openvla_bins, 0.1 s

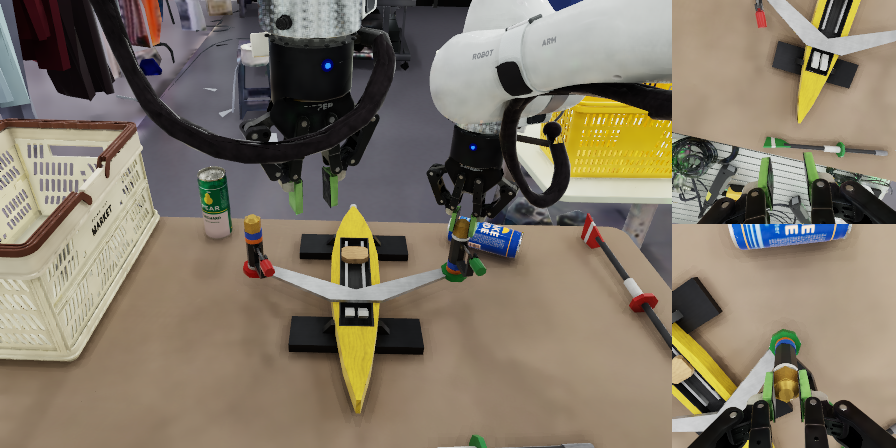R 199 0 800, -2 82 57, 88 28 -38, 25. L -25 -30 540, -2 83 56, 92 -20 32, 31. Camera 585, 2 -83 -56

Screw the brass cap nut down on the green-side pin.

128 128 128 128 128 128 120 128 128 128 128 128 128 90
